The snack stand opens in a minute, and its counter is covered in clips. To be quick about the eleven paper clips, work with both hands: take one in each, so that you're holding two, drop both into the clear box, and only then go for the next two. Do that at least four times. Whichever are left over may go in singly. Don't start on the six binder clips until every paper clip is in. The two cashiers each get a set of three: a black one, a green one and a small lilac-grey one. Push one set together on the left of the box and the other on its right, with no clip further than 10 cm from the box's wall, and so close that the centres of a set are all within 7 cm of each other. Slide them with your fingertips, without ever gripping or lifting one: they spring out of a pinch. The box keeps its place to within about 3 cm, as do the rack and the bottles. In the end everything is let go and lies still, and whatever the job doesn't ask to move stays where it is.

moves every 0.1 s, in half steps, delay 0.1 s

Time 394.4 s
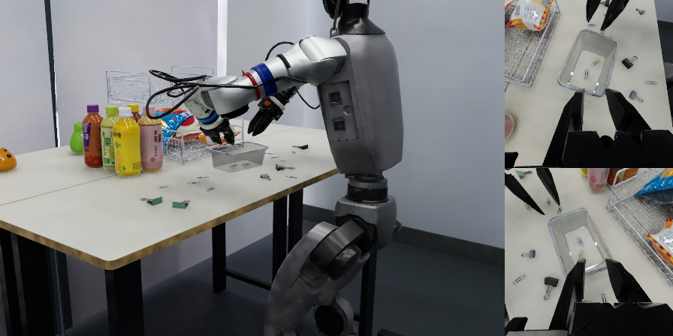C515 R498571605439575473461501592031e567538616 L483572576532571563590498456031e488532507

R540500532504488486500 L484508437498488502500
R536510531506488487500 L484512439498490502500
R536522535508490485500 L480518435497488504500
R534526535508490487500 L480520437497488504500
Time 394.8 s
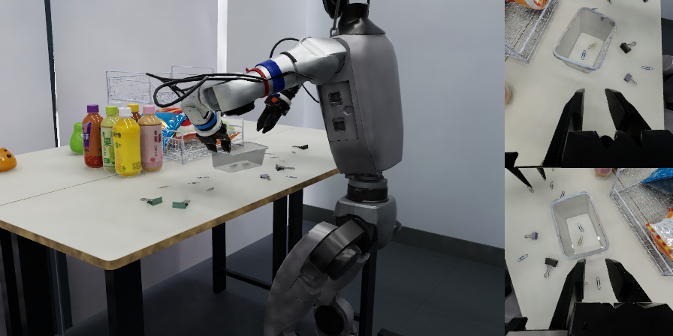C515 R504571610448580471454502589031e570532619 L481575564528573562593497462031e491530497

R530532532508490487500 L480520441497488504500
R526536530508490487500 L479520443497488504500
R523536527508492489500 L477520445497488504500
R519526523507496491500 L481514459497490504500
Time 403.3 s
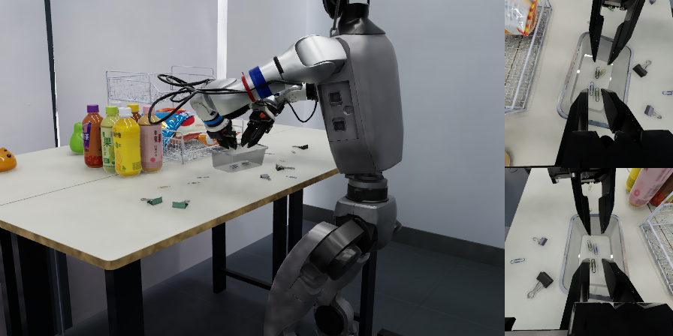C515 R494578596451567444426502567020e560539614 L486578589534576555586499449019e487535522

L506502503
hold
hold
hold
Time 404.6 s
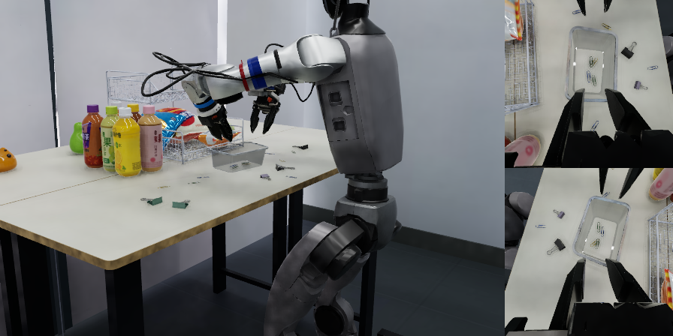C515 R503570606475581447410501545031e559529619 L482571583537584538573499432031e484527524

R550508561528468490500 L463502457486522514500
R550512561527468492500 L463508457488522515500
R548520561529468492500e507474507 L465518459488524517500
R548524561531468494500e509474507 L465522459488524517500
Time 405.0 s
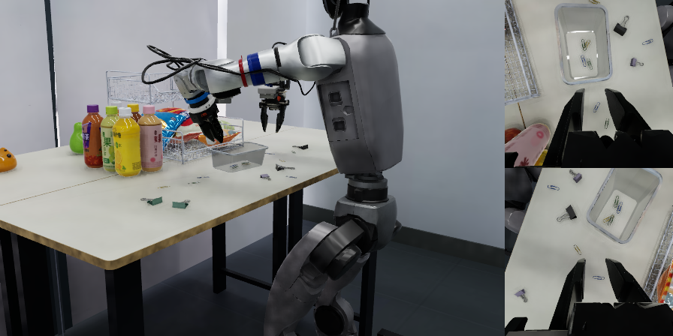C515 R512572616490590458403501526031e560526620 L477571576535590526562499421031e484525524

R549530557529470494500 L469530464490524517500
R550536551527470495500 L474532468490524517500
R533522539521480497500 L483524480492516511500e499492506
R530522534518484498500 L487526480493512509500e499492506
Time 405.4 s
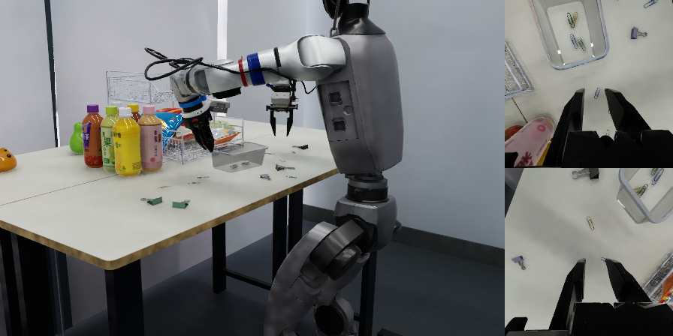C515 R520577625499596473400501507031e561523621 L472576571529594516550499413031e484525525

R526522534516486500500 L490526485495510507500
R528522534516484500500 L488526484497510508500
R523516527512488500500e504490503 L487520488497508506500
R521514525512492500500e504488503 L491520489497508506500
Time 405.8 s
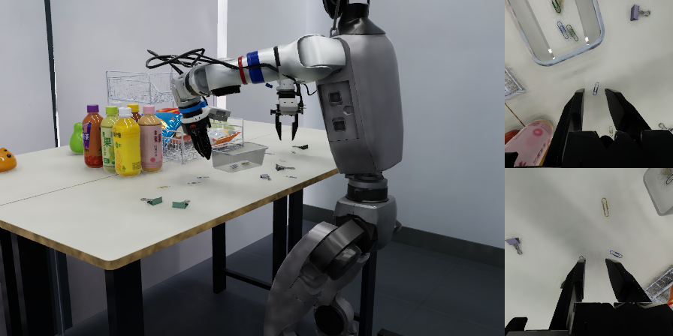C515 R524581629501598482400500496031e563523621 L471580568525596511542499409031e484525526

R517512522510494499500 L493518489497504506500
R514512518508494499500 L493516491497504504500
R512510518508494499500 L493516491497504504500
R513508520508496499500 L493516491497502504500
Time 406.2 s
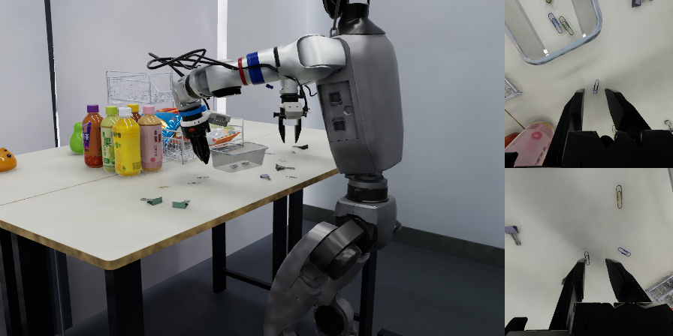C515 R526583632502599487401501490031e564522621 L470582568523597509538500407031e484525527

R514508518508496501500 L495516489497502504500
R516508518508498499500 L495514491497502504500e499494504
R512506514 L497510494e499492504
R507504507 L499504496
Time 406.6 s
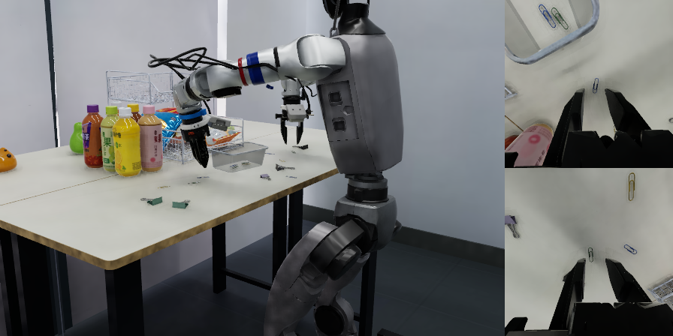C515 R528585634502600492401501486031e564522621 L469584567520598507535499406031e484526527

R505502507 L497502496
R505500507 L494500497
R505500509 L494498497
R505500507 L496498499
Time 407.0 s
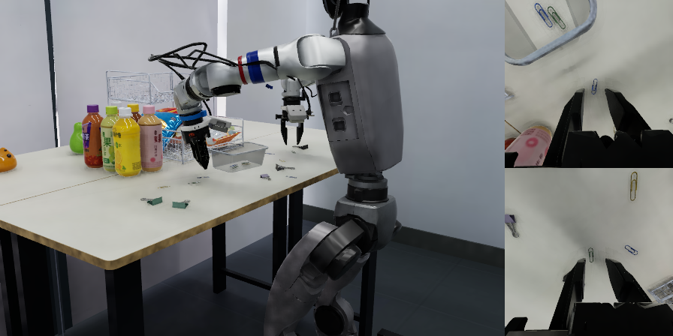C515 R528585634502600492401501486031e564522621 L469585566521598506535499406031e484525528

R505500507
R503500504
hold
hold
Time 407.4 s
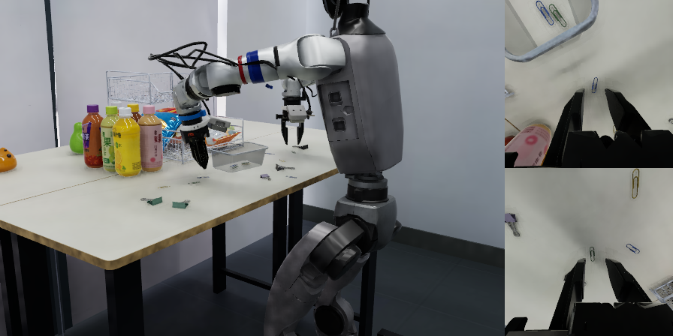C515 R528585635503600493401502487031e564522621 L469584566521598507536499407031e484525527

hold
hold
R502516500 L500518498
R506534501 L500534498
R504534501 L501538496
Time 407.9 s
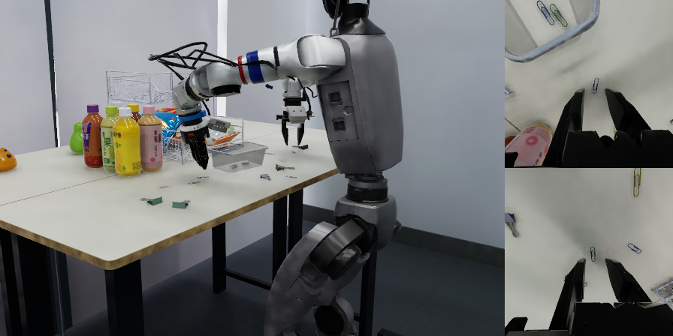C515 R529587635502600492401501487031e564523621 L469586567521598508536500407031e484525528

R500526500 L501532494
R498516500 L501522494
R500512500 L501518494
R500510498500498500491 L503516494496502499491
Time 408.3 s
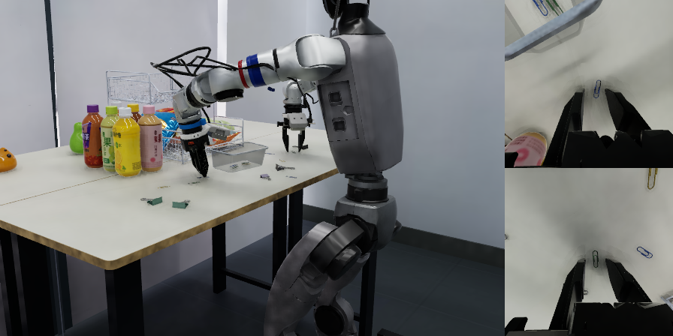C515 R529591635502600492401501487031e563525621 L469590567520598508536500407031e485528529

R498512498500498500491 L503516494496502499491
R499512496500498500473 L503512494496502499473
R497512494498500500477 L503510494498500500477
R495512489498498502490 L505510493496500499490
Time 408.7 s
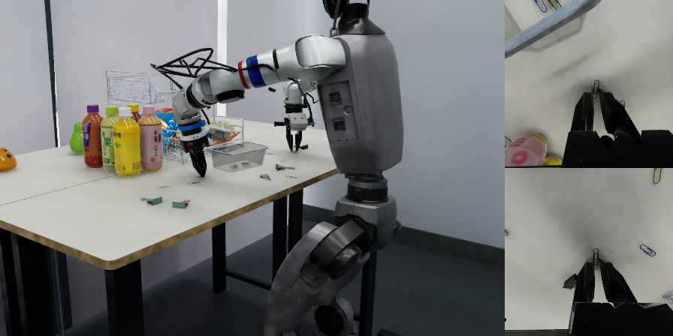C515 R530591636503600494401502487009e563525620 L468590567520598508536501407009e486529531

R495512489498498502494 L505510491496500499495
R495512489498500502494 L503510490496502499495
R497512490498500502494 L505510491496502497495
R498494488 L505492491
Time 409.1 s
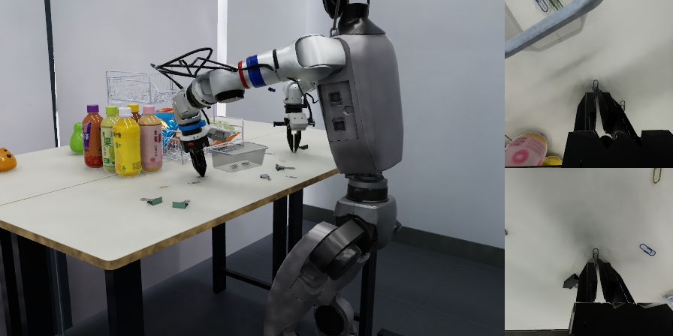C515 R530591636503600494401502487007e563525621 L468590567520598509536501407007e486528530

R498476488 L505472493
R492450483 L506446497
R482428482 L503426506
R478448483 L505446511
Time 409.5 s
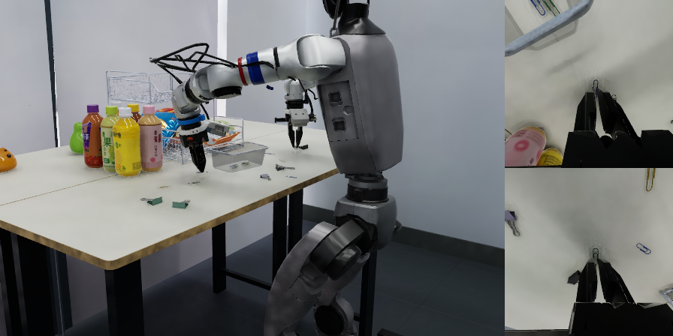C515 R530586636503600494401502487007e565523621 L468585565520598505536498407007e484526528

R486476484 L507474511
R491494491 L503490508
R491494495 L501490508
R492494499 L499490508
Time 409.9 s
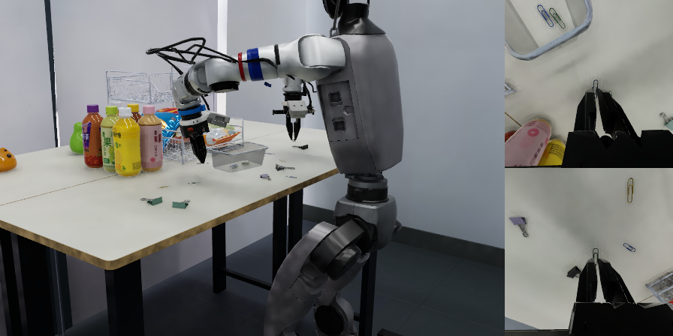C515 R529582634503600493401502487007e566520622 L469581565521598505536497407007e484523526

R492494497 L499490508
R492496497 L499492506
R494498497 L499494504
hold
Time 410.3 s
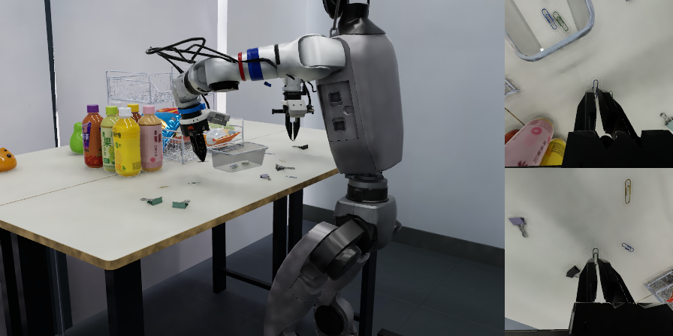C515 R528581634502600493401501487007e566520622 L469580566521598506536499407007e484523526

hold
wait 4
R484494484492510499494 L507488511503492494495
R468488466486520498494 L515476520506486487495
R456478452480528499494 L522466529509478481495
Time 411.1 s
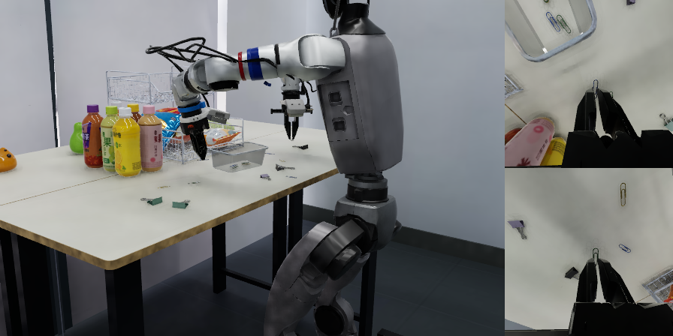C515 R526580632502600490401501489007e565520622 L470579567522597508538499407007e484522526

R455470448478534499494 L526464532509476479495
R467476461484524500494 L517476522506482485495
R467474461482524500494 L519476523508482485495
R461468457480526501494 L521470527510480483495
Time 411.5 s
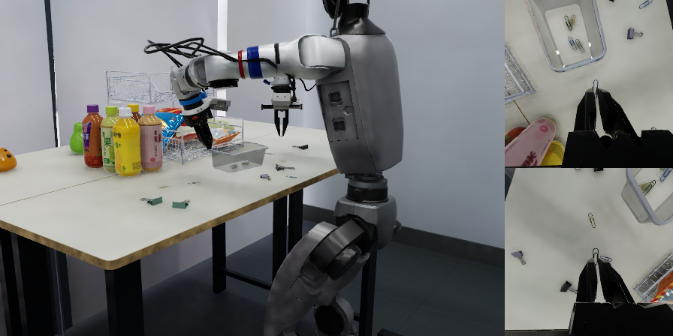C515 R519576624500598479400501506007e562520621 L473574571531594516549499413007e483521526

R468474466484522502494 L519476523510486487495
R469472464484524502494e486482500 L521476527510484485495
R459466456481526504494e484480498 L524474531512480483495e499484496
R471476464486520502494 L519480525510482487495e498484498
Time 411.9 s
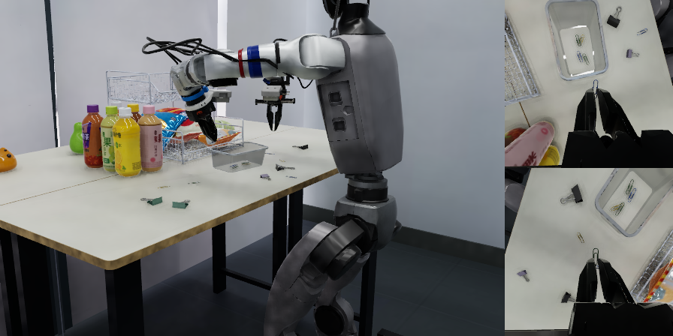C515 R512570617494595469402500519007e559519621 L476569576537590525558499418007e483520525

R473484460482524502494 L523488525508482487495
R462476453481528504494 L528494530510480483495
R467478463485522504494 L523494525508484487495
R461482460485522506494 L525504527512484487495
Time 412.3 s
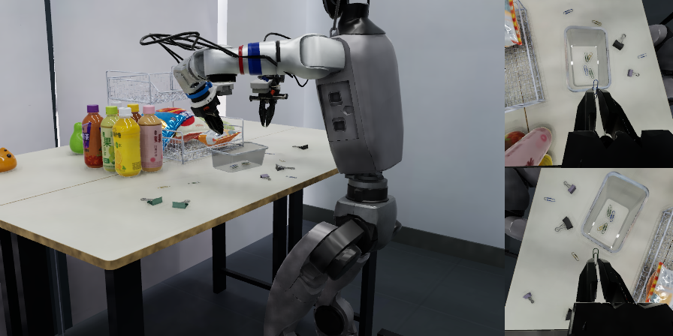C515 R506567609488591461406502533007e557517620 L480566581541585534566499425007e483518525

R454486453483526510494 L526516532514478486495
R465488461485520508494 L521514525511484489495
R466510465485524508494 L517520524511482489495
R466528465485526508494 L515530522514482488495
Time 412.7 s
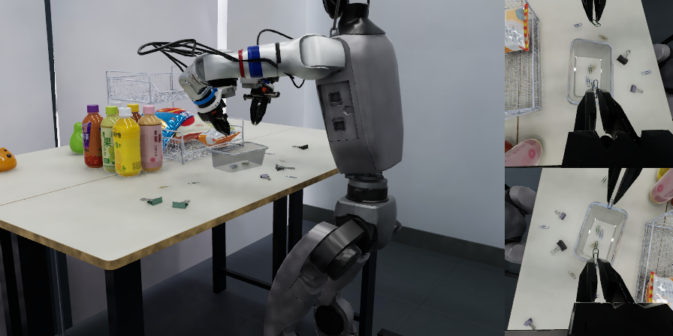C515 R500565602479587455411502545007e554518620 L483568585542579544574499433007e483521524

R472526470487522508494 L518528518512486487495
R480526483491518509494 L514522516513488492495
R487530490491516509494 L510520515513490494495
R489532490491514507494 L511522511511490493495
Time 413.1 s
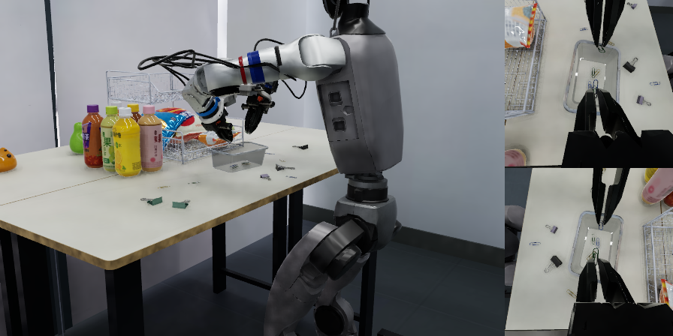C515 R496570598469582452418502557007e554523619 L485573587542574553580498440007e484525523

R491524493493512507494 L507516511509492495495
R491520495495510507494 L507514509509492495495
R492516497495508505494 L509512507507494495495
R493512495495506505514 L507510507506496497514
